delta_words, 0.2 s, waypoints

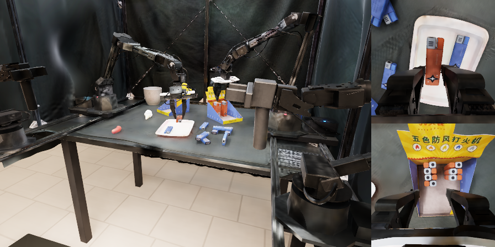R 189 236 1124, -13 94 30, 91 0 42, 44. L -28 278 930, 5 100 -4, -100 5 -3, 24. Camera 350, 0 32 95, 100 0 0

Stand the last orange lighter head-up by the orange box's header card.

R left 1 up 32 near 22 tipaway 1 ccw 3 tipleft 2 open 2 L right 10 up 31 away 23 tipnear 5 ccw 9 tipright 6 close 24
